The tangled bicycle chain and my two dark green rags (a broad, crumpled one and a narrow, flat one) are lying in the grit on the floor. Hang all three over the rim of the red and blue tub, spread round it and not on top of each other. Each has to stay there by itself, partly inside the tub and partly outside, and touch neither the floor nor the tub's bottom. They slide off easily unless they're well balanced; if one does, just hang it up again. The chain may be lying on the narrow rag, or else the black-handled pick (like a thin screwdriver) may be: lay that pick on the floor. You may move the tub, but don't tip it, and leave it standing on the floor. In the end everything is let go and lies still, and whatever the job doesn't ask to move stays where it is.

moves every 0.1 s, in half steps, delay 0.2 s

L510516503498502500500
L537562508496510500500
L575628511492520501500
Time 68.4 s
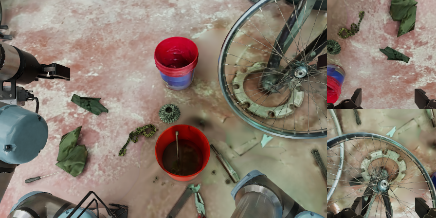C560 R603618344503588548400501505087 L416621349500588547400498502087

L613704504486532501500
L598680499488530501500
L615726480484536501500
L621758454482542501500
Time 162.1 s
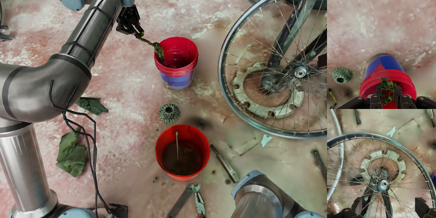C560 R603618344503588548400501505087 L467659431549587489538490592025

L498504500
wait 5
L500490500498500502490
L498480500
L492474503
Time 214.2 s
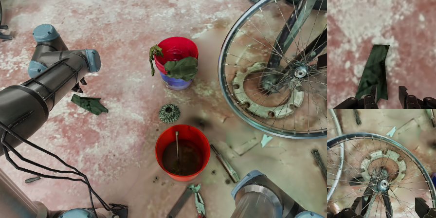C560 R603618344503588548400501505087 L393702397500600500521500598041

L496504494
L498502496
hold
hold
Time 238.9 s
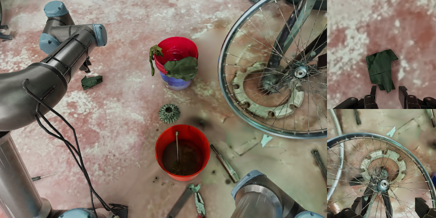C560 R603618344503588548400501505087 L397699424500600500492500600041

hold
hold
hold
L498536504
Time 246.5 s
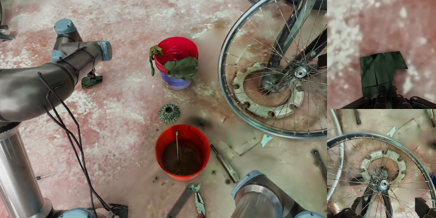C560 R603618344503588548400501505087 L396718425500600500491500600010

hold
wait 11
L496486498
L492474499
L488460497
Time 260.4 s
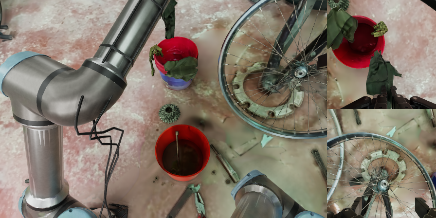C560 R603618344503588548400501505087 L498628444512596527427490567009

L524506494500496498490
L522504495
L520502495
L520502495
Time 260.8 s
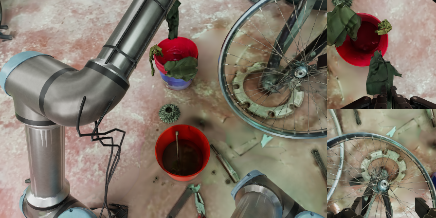C560 R603618344503588548400501505087 L501629443512596527425491566009

L518502495498498500490
L516502495
L514504497
L514506497498498500490
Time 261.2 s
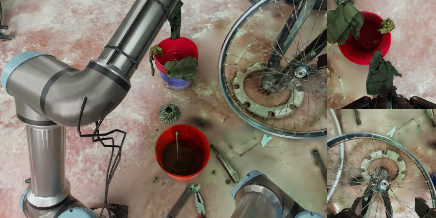C560 R603618344503588548400501505087 L503629442512595527425491565009

L512504497
L512504497
L510504497
L510504497500498500490
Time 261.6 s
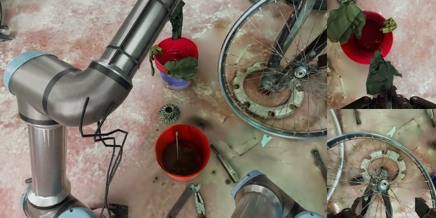C560 R603618344503588548400501505087 L504629442512596527424492565009

L510504497
L510504499
L510504497
L508504497
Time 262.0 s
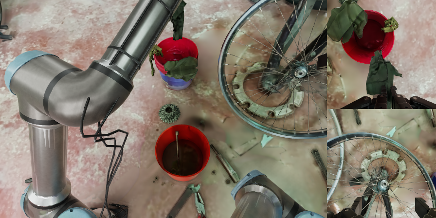C560 R603618344503588548400501505087 L505629442512596527424492564009

L508504497
L508504497498498500490
L508504497
L506504500
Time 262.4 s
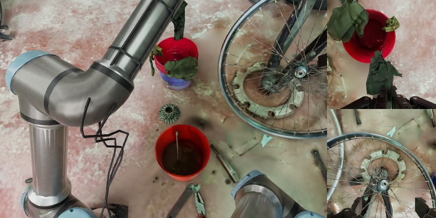C560 R603618344503588548400501505087 L506629441512596527424492564009

L506504500
L504504500
L504504500
L502504500
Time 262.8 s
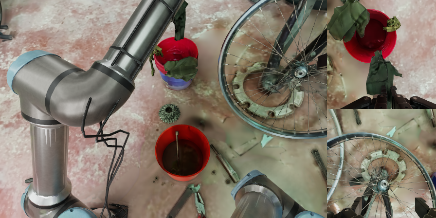C560 R603618344503588548400501505087 L507629441512596526423492564009

L502504500
hold
hold
hold
hold
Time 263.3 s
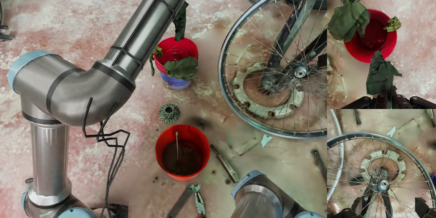C560 R603618344503588548400501505087 L507629441512596526423492563009

hold
L500512500500498500490
L500524500500496500490
L500534500500494498490
L500540500500494498490
L500540500500494498490
L500544500498494498490
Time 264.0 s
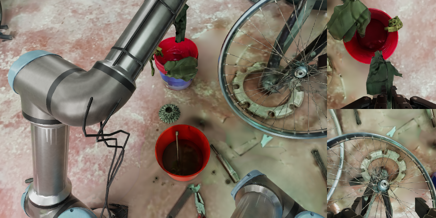C560 R603618344503588548400501505087 L508632441512596526422492563009

L500536500498494498490
L500536500498494498490
L500538500498494498490
L500540500498492498490
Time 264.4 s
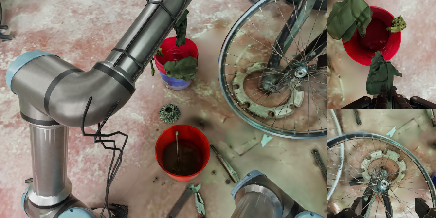C560 R603618344503588548400501505087 L508638441512596525421493561009

L500542500498492498490
L500544500498492498490
L500544500498492498490
L500538500500494498490
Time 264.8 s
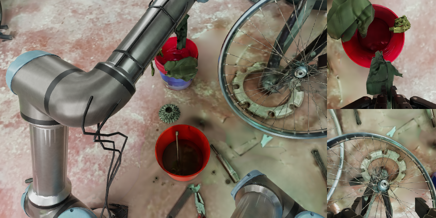C560 R603618344503588548400501505087 L508643441511596525419495558009

L500538502
L500538506500494498490
L503538508498494498490
L503540510498494498490
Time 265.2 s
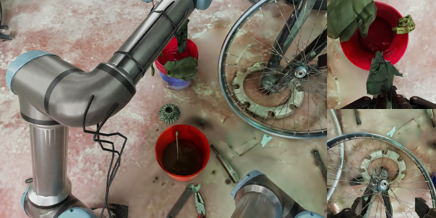C560 R603618344503588548400501505087 L508648441511596524417496556009

L505546510498494498490
L503548510498494498490
L507544516
L510540523
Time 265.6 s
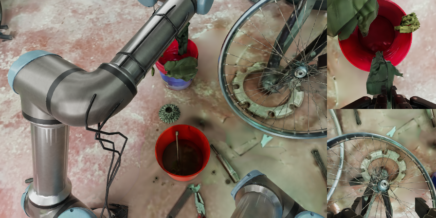C560 R603618344503588548400501505087 L509653442512596524416497554009

L512536529
L512534533
L512528533
L512528531
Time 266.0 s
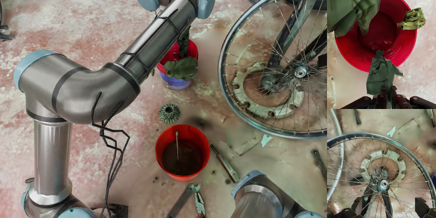C560 R603618344503588548400501505087 L510658445512597523415497553009

L512526529
L510524527
L510522525
L508520524
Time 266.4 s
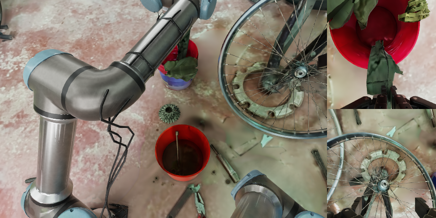C560 R603618344503588548400501505087 L512662448512597523415497553009

L507518522
L505518520
L505516516
L503516514
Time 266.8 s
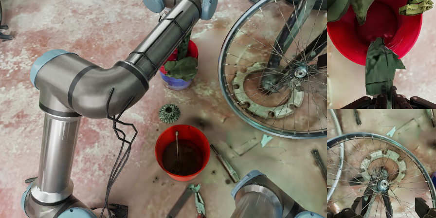C560 R603618344503588548400501505087 L513664451512596524415497553009

L503514512
L503512512
L503512510
L503510510
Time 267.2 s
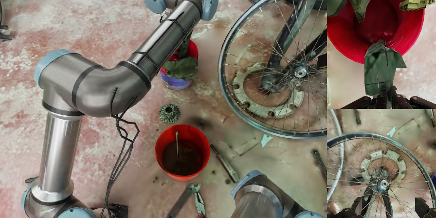C560 R603618344503588548400501505087 L514666452512597523415497553009

L501510510
L501508508
L501508508
L501506508
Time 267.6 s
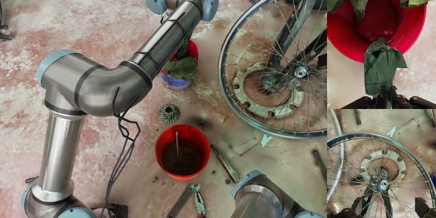C560 R603618344503588548400501505087 L515667453512597523415497553009

L500506506
L500506506
L500506506
L500506506
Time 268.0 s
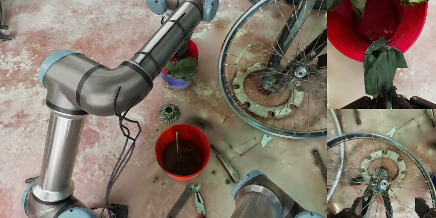C560 R603618344503588548400501505087 L515668454512597523415497553009

L500506506
L500506506
L498506506
L498506506
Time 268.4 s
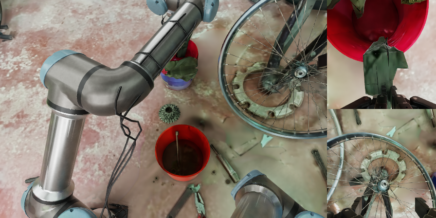C560 R603618344503588548400501505087 L515669455512597523415497553009

L498504506
L498502504
L498500504
hold
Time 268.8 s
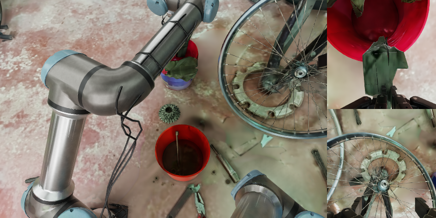C560 R603618344503588548400501505087 L515670455512597523415497553009

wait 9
L502508502498500502490
L502512504
L502518504
L502520506498498502490
L502520506
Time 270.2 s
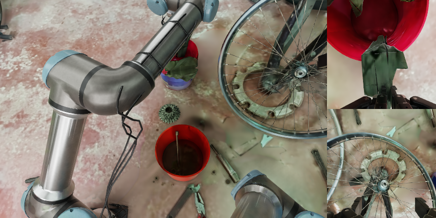C560 R603618344503588548400501505087 L515671456511597523415497553009

L502518506496498502490
L502516506
L502514504
L502512502
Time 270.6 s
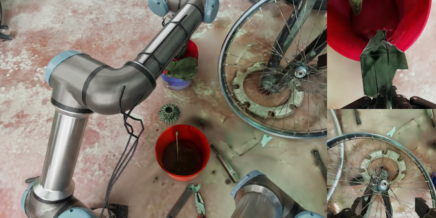C560 R603618344503588548400501505087 L515673456510597522415497553009

L500512502
L500510500
L500510500
L500510500
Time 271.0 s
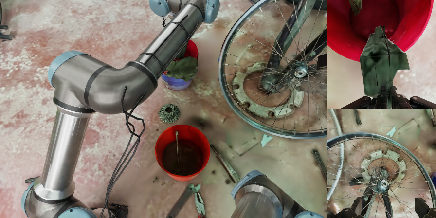C560 R603618344503588548400501505087 L515674457510597521415497552009

L500512498
L500510498
L500510498498500500490
L500508500
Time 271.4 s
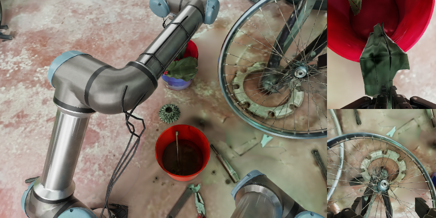C560 R603618344503588548400501505087 L515675457510597521415497552009

L500508500
L500510500
L498508500
L500508500
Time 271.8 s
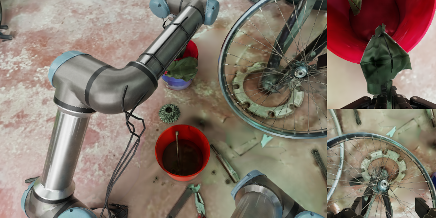C560 R603618344503588548400501505087 L515677456510597521415497552009

L500510500
L500508498
L500506500
L500504500
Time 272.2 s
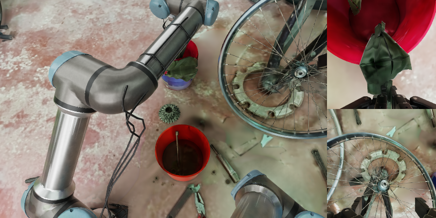C560 R603618344503588548400501505087 L515677456510597520415498552009

hold
hold
hold
L500502500498500500532
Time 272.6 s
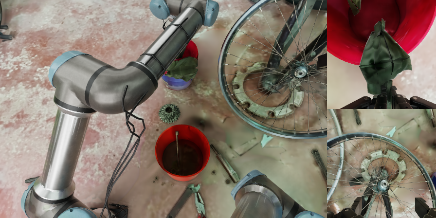C560 R603618344503588548400501505087 L515678456510597520415498552009

L500502500498500502532
L500500500498500502532
L500498500500500500532
L500498500500500500528
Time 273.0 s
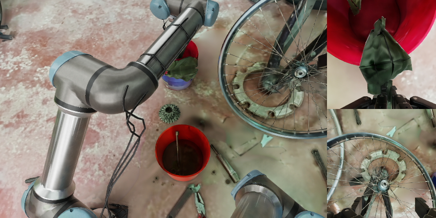C560 R603618344503588548400501505087 L515678456510598520415498552011

L500498500500500500513
hold
hold
hold
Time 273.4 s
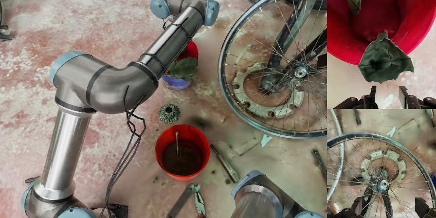C560 R603618344503588548400501505087 L515678456509598520415498552041

hold
hold
hold
hold
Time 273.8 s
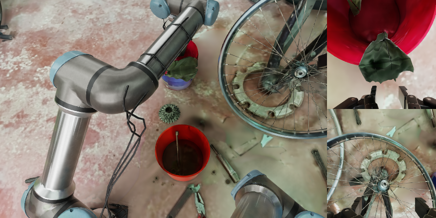C560 R603618344503588548400501505087 L515678456509598520415498552040

hold
hold
hold
hold
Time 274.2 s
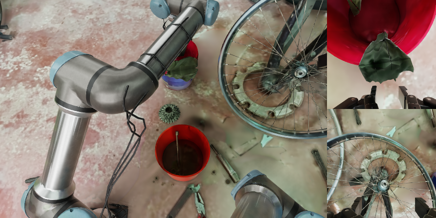C560 R603618344503588548400501505087 L515678456509598520415498552040

L500458500
L500416500
L495376490502500500500
L491350481504500498500
L482338469508502497500
L477328459510502495500
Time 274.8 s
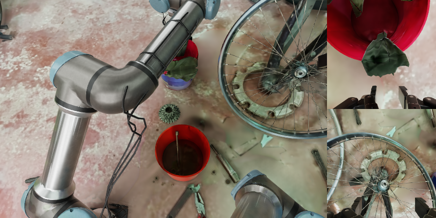C560 R603618344503588548400501505087 L515670456509598520415498552040

L475328452510502495500
L472330448510502495500
L479370457508500495500
L486410471506500498500
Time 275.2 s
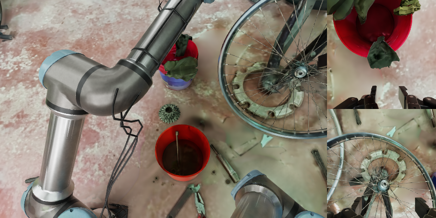C560 R603618344503588548400501505087 L513651452511597523415497553040

L493446482
L495472490
L498484494
L500490496
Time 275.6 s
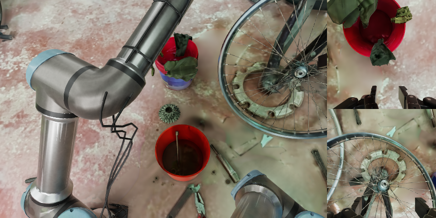C560 R603618344503588548400501505087 L511639448512596525415497553040

L500494498
hold
hold
hold
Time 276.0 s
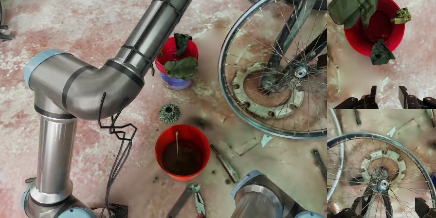C560 R603618344503588548400501505087 L511637448512596526415497553040

hold
hold
hold
hold
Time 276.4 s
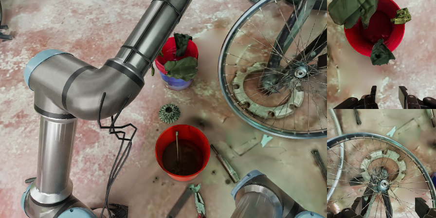C560 R603618344503588548400501505087 L511637448512596526415497553040

hold
hold
hold
hold
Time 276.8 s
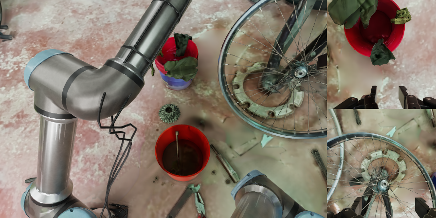C560 R603618344503588548400501505087 L511637448512596526415497553040

hold
hold
hold
hold
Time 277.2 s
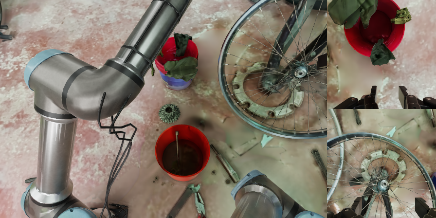C560 R603618344503588548400501505087 L511637448512596526415497553040

hold
hold
hold
hold
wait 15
done
